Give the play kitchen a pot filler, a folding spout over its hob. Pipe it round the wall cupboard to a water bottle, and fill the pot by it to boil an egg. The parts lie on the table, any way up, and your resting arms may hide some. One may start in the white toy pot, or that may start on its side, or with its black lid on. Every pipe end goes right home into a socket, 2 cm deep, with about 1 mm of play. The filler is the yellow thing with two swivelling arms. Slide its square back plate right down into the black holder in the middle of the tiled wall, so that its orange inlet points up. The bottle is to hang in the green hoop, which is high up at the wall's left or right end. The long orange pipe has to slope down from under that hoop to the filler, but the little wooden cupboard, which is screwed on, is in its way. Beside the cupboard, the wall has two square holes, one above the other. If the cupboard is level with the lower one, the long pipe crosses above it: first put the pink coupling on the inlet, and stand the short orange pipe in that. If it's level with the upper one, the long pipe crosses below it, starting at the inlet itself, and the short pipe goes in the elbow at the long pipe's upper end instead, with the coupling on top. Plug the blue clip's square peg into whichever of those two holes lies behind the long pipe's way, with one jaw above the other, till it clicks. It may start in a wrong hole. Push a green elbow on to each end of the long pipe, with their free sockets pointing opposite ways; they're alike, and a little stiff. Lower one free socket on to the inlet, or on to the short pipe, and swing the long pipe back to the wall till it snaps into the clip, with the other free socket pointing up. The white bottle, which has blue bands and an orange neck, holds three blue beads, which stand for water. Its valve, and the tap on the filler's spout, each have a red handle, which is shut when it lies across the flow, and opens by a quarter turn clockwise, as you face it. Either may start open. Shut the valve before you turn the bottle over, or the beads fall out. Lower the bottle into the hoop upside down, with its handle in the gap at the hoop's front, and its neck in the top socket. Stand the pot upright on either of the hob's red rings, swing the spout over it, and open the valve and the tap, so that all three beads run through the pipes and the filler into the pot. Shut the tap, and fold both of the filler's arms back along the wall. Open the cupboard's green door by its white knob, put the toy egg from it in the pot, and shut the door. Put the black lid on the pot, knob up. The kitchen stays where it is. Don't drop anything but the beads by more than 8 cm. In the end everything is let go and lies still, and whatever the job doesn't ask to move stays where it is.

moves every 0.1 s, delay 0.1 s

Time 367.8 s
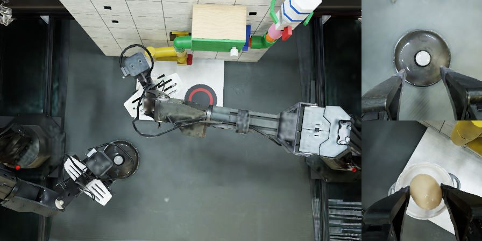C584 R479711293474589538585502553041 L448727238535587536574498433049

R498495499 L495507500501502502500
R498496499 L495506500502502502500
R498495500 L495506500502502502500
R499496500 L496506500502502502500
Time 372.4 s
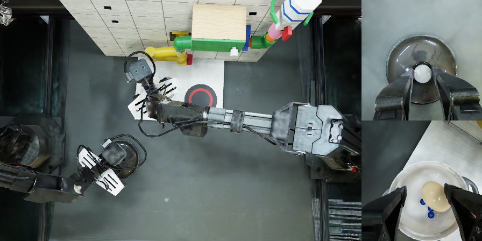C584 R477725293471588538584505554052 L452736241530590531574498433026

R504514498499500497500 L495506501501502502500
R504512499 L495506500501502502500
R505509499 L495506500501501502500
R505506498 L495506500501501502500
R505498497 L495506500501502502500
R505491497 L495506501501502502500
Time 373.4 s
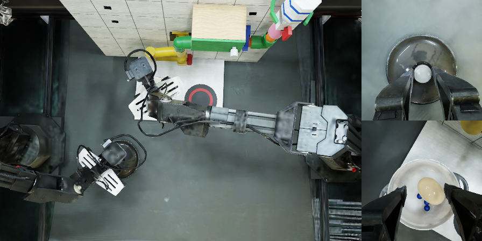C584 R480718293474589537585503553052 L452736241530590531574498433026

R501481498 L495506500501502502500
R500480498 L495506500501502503500
R499482497 L495506501501501503500
R499485498 L495506501502501502500
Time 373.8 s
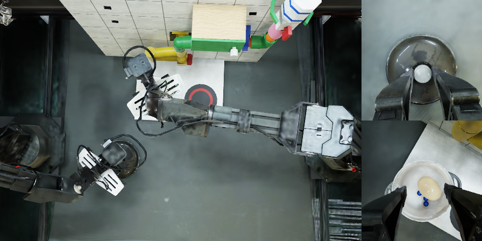C584 R480712293474589537585503553052 L452736241530590531574498433026

R501490497 L495506501
R500490498 L495506501
R500490497 L495506500501502502500
R500490498 L495507499501502502500
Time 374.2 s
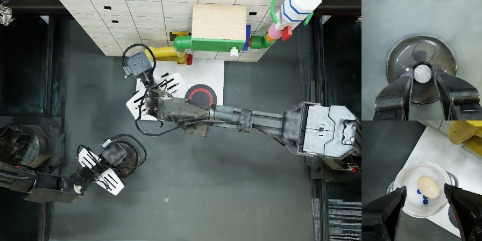C584 R480709293474589537585503553052 L452736242530590532574498433026

R500489498 L495507500501502502500
R499492498 L495506500501502502500
R500496498 L495507500501502503500
R500498497 L494507500502502503500
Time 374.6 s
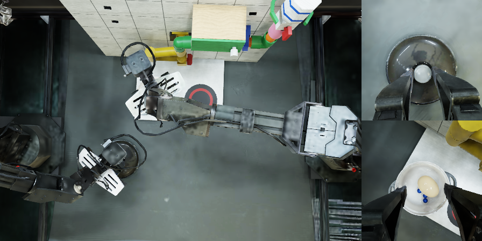C584 R480707293474589537585503553052 L452736241530590531574498433026

R500498497 L495506500501502503500
R500498497 L495506501502501502500
R499497497 L495506500
R500498498 L495506500
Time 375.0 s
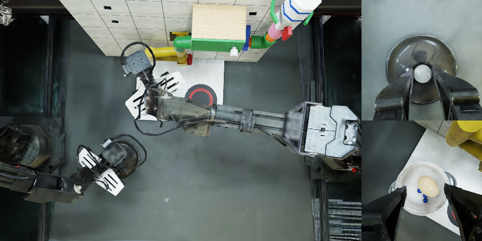C584 R480707293474589537585503553052 L452736242530590532574498433026

L495506499501502502500
R499499497 L495507500501502503500
R500500498 L495506499501502503500
R500499498 L495506500501502502500
R499499497 L495507500501502502500
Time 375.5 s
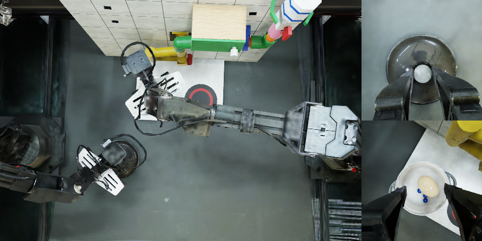C584 R480707293474589537585503553052 L452736241530590532574499433026

R500498498 L496506500501502502500
R499499497 L495506500501502502500
R500498497 L495506500501502502500
R500499498 L495506501502502503500
R499499497 L495506501502501502500
L495506500
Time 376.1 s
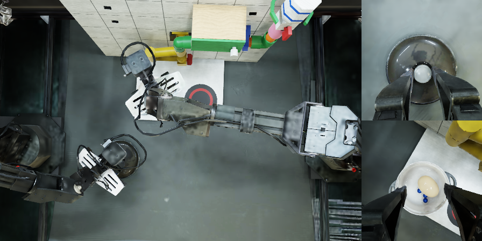C584 R480707293474589537585503553052 L452736242530590532574499433026

L496506500501502502500
R499499497 L495507500501502503500
R500499498 L495507499501502503500
R499499497 L495506500501502502500
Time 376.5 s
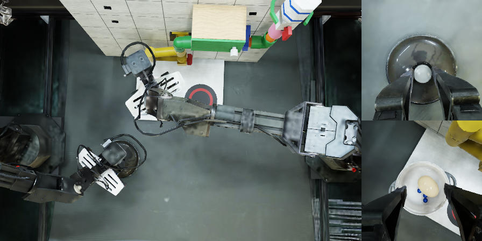C584 R480707293474589537585503553052 L452736241530590532574499433026

R500499498 L495506500501502502500
R500500497 L495506500501502502500
R499499498 L496506500501502502500
R505498495501498501500 L496506500
R510496493502497502500 L495506500501502502500
R524495488505494502500 L495503501501502502500
R533496484507492503500 L495501501501502502500
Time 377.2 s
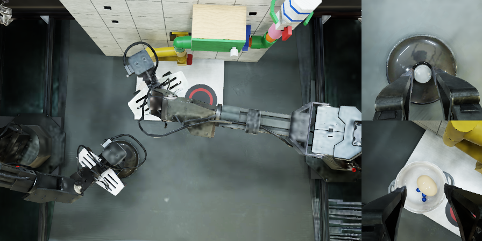C584 R483705292470587539583504555052 L452736241530590531574499433026

R528498486506493502500 L495501500
R531500487506492502500 L496496501
R536502489507491503500 L497491501501500502500
R541500489507490504500 L498486501
